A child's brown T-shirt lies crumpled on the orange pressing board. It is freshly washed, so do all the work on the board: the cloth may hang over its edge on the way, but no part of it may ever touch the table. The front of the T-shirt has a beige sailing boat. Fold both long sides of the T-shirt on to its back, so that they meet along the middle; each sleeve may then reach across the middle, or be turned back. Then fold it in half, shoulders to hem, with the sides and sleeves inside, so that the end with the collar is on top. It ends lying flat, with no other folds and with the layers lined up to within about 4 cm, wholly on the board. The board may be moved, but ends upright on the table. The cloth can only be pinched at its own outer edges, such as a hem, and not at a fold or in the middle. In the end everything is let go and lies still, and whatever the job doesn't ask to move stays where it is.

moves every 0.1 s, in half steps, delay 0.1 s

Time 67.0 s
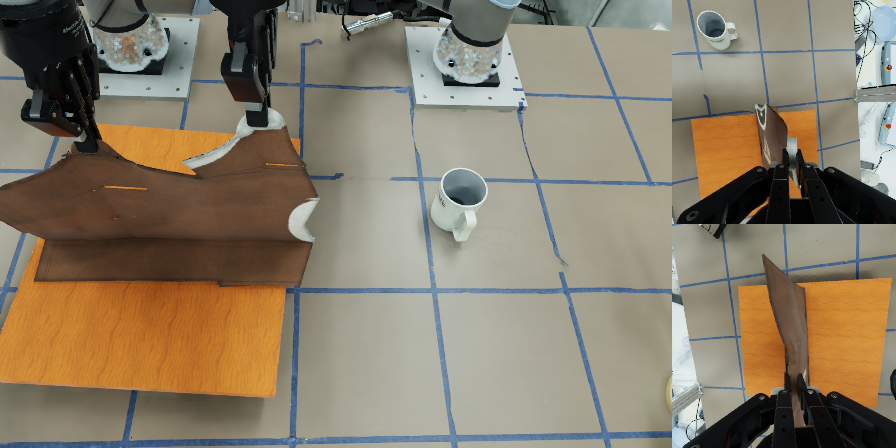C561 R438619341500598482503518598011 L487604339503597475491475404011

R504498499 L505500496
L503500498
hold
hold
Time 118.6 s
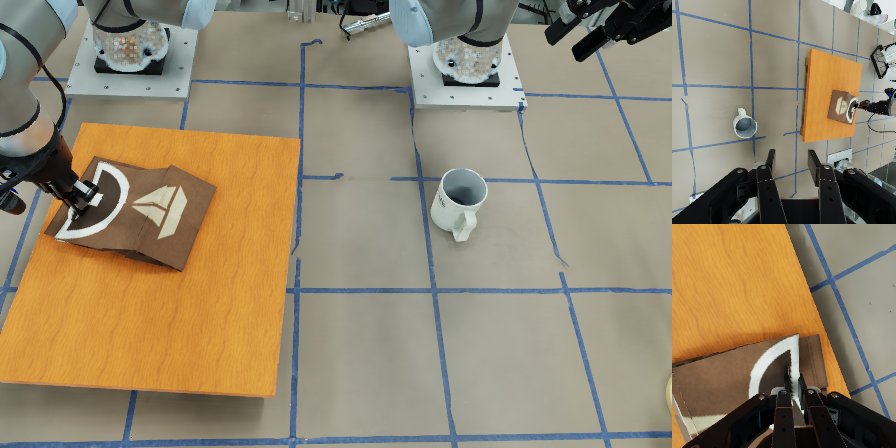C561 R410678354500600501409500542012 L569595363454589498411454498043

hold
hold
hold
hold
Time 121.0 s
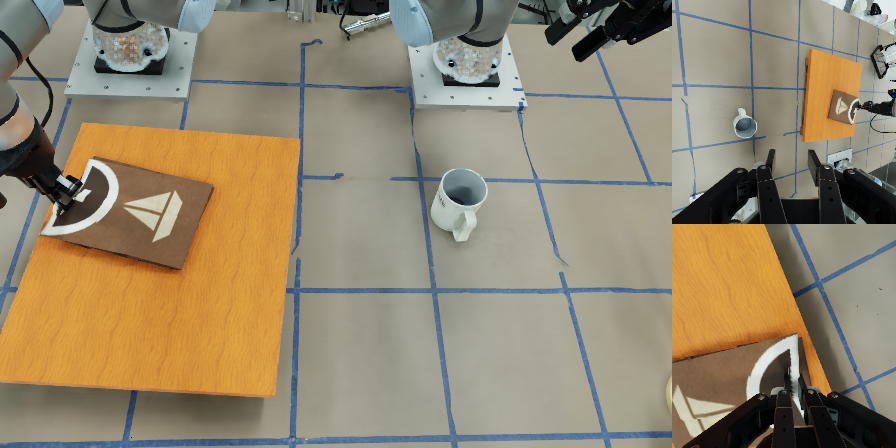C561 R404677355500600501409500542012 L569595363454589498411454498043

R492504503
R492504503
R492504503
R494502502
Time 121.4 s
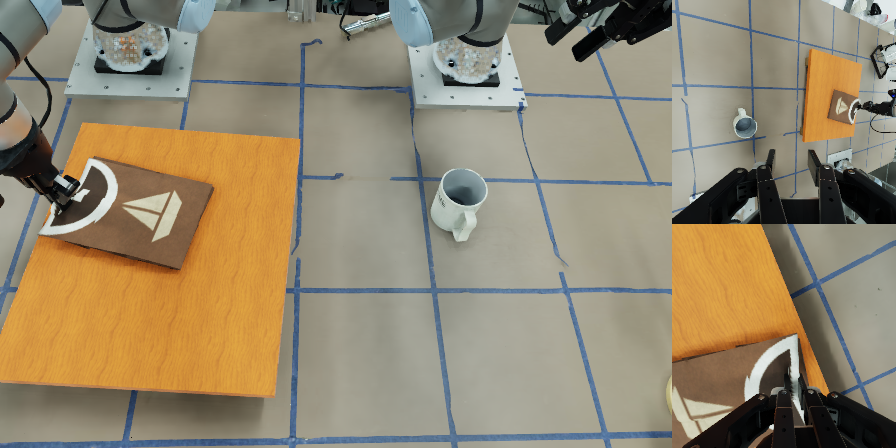C561 R403677355500600501409500542012 L569595363454589498411454498043

R494502502
R496502501
hold
hold
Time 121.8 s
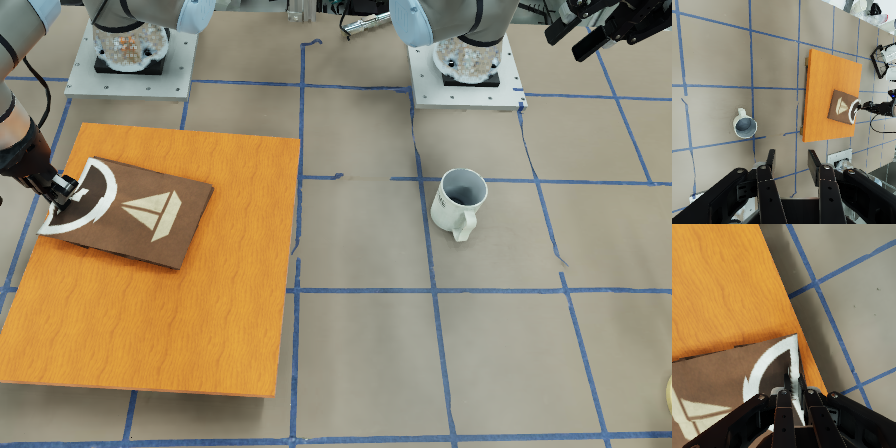C561 R403677355500600501409500542012 L569595363454589498411454498043

hold
hold
hold
hold
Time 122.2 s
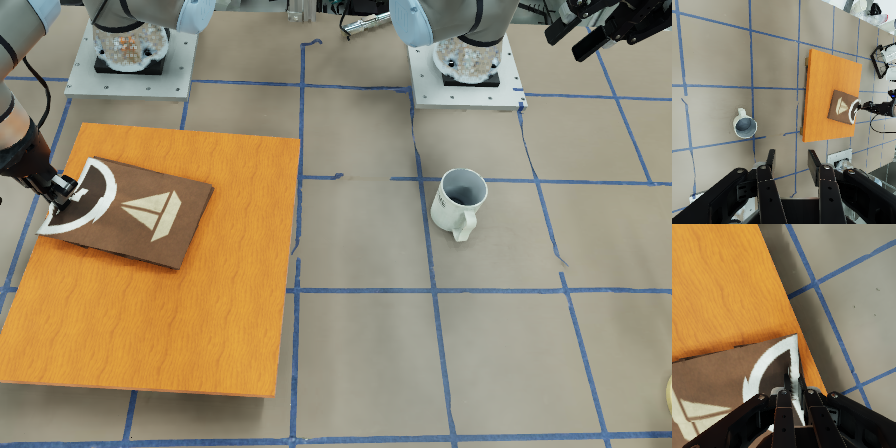C561 R402678356500600501409500542012 L569595363454589498411454498043

hold
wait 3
R506502498
R513504497
R513504497500500500524
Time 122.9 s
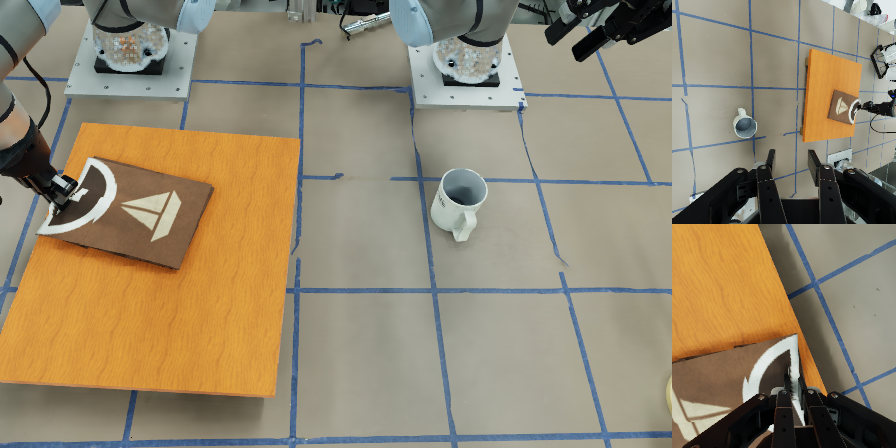C561 R403678355500600501409500542012 L569595363454589498411454498043

R510504497500500500524
R506504498500500500524
R502504499500500500524
R500502500500500500517
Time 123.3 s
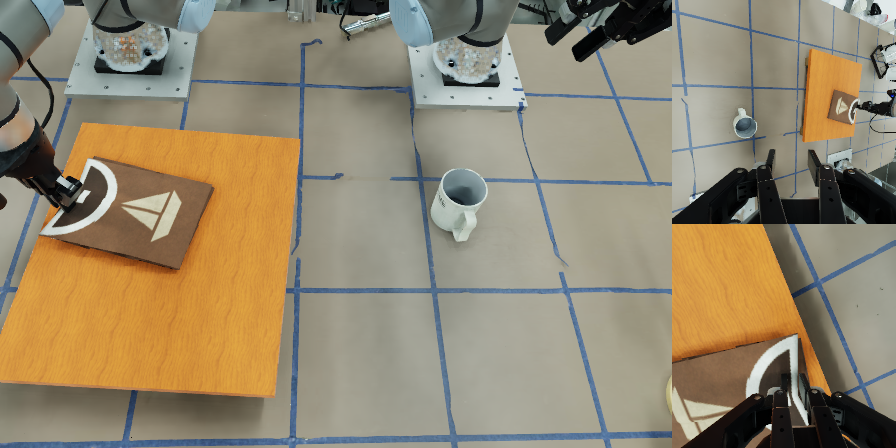C561 R404678355500600501409500542026 L569595363454589498411454498043

hold
hold
hold
hold
hold
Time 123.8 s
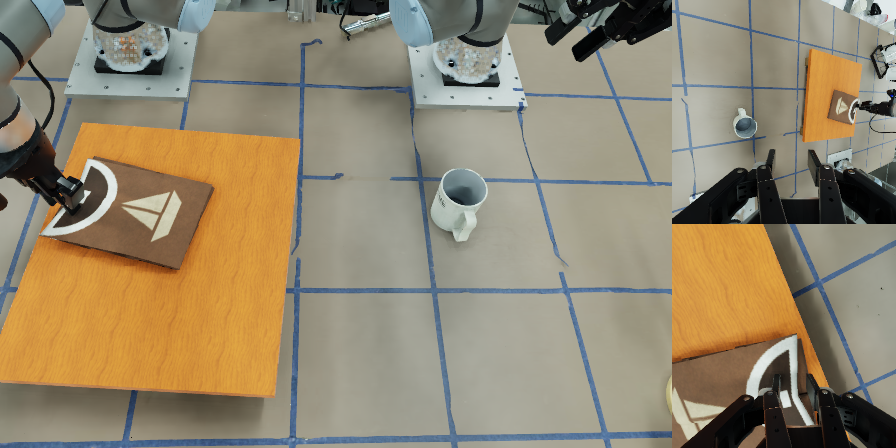C561 R404678355500600501409500542036 L569595363454589498411454498043

hold
hold
hold
R500464500500500500507
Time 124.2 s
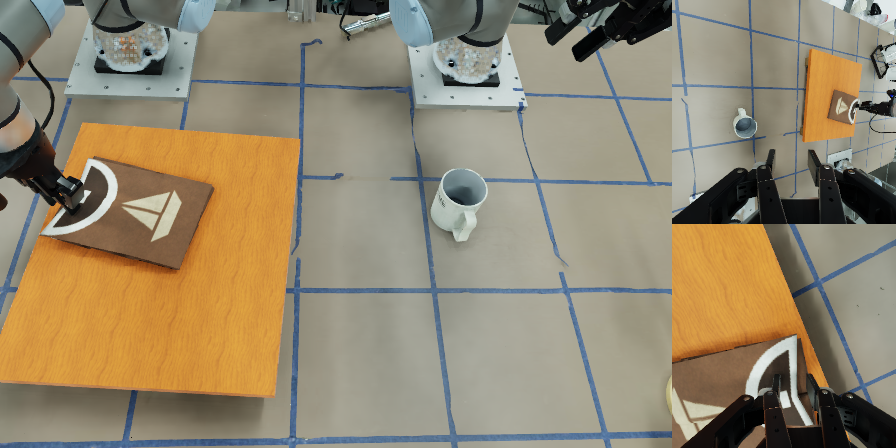C561 R404678355500600501409500542036 L569595363454589498411454498043

R502430499500500500507
R507386509500500500522
R512352518499500498522
R520332528499500498532
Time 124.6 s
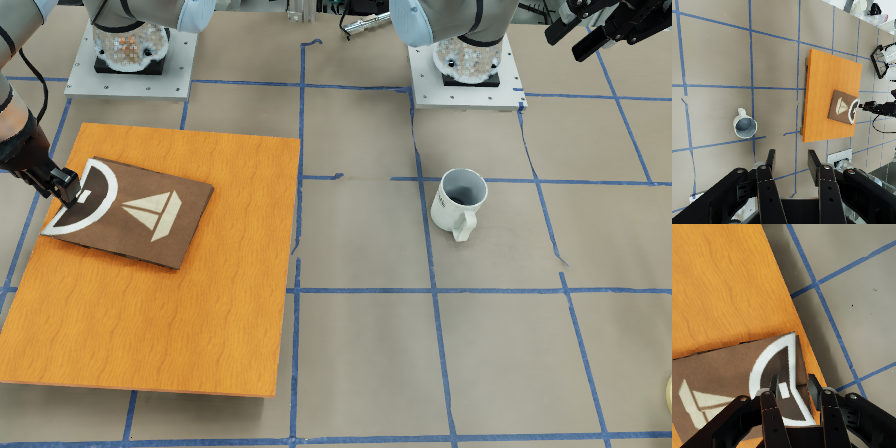C561 R404672356500600501409500542042 L569595363454589498411454498043

R523320535497500500530
R521360529498500501535
R521356532498500501530
R522354534500500500520
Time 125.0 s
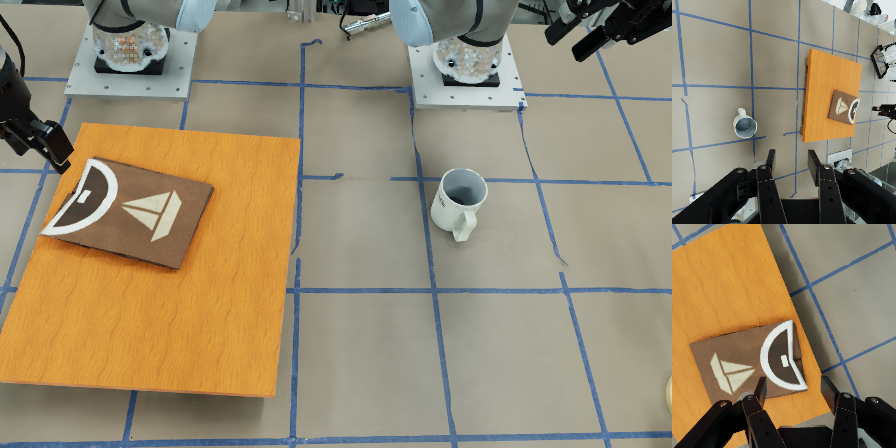C561 R406652359500600501409500542070 L569595363454589498411454498043

R516384526500500500515
R512414518500500500505
R509450511
R504472505
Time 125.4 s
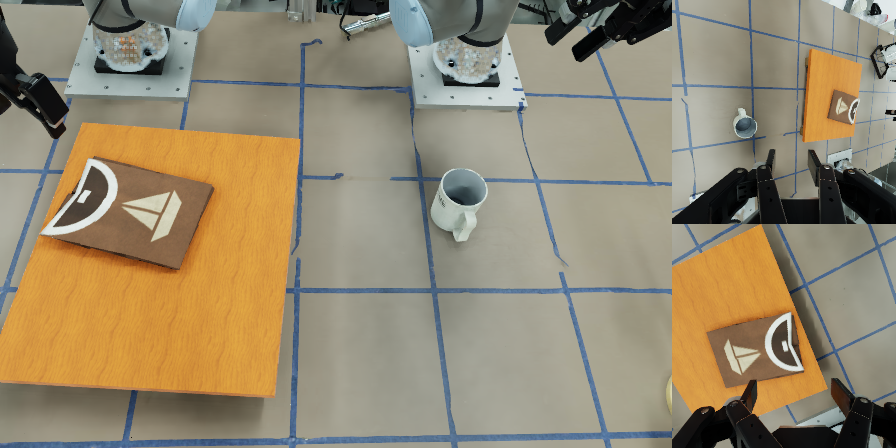C561 R408638363500600501409500542088 L569595363454589498411454498043

R503486500
R502492499
R502496499
hold
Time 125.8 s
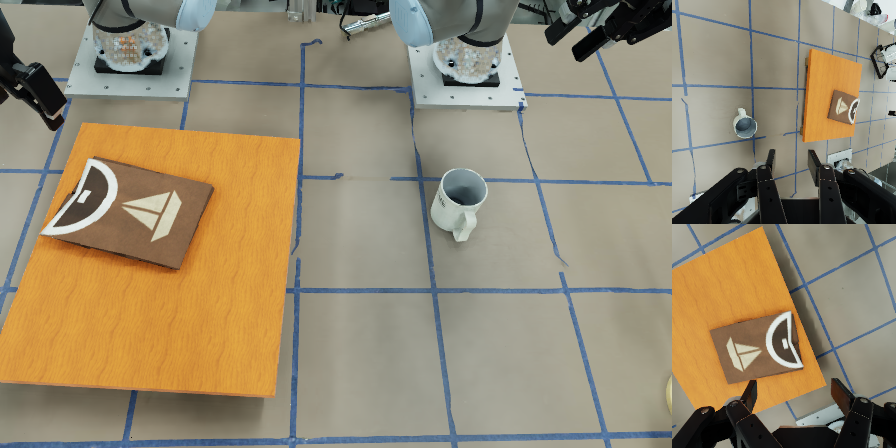C561 R409636363500600501409500542088 L569595363454589498411454498043

hold
hold
hold
hold
